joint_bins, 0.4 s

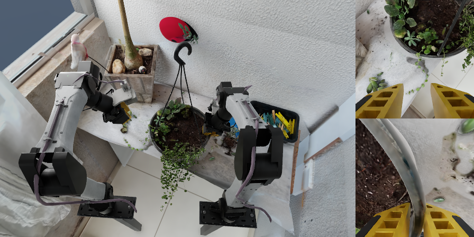R joints 6 97 73 -67 -16 8, 290 -151 107, -4 28 -96, -4 -96 -28, 11. L joints 5 83 83 -79 35 70, 280 162 234, 21 -54 -81, -92 -38 1, 31. Camera -134 -42 861, 54 3 -84, 6 -100 1

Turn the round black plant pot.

130 159 167 107 128 91 14 121 143 121 136 136 154 82
